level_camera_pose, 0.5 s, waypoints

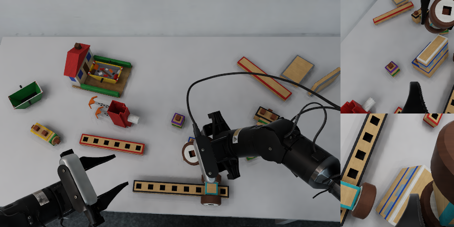R 42 678 221, -51 83 21, -28 -39 88, 51. L -142 587 144, 71 49 52, 42 30 -86, 51. Camera 849, -5 91 41, 100 6 0
R510670305449583521472461588051 L465647286571549552542530414051

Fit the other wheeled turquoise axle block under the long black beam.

R496653297426565516478453586009 L472639285581540542525540412050
